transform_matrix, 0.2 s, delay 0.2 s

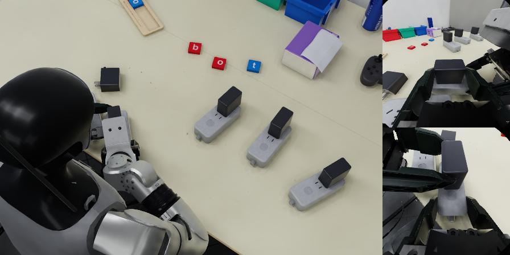R 213 89 24, 55 53 -65, 70 -71 1, 50. L 238 129 66, 71 -67 -20, -68 -73 0, 56. Camera -134 -335 966, 43 29 -85, 56 -83 0
right matrix: 0.456 0.703 0.546 0.213 0.461 -0.711 0.530 0.089 0.761 0.010 -0.649 0.024; gripper: 0.050
left matrix: 0.149 -0.685 0.713 0.238 -0.137 -0.729 -0.671 0.129 0.979 0.003 -0.203 0.066; gripper: 0.056

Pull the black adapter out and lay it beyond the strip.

right matrix: 0.469 0.716 0.518 0.205 0.490 -0.698 0.522 0.086 0.735 0.009 -0.678 0.013; gripper: 0.039
left matrix: 0.159 -0.683 0.713 0.238 -0.138 -0.730 -0.669 0.129 0.978 0.008 -0.210 0.082; gripper: 0.044
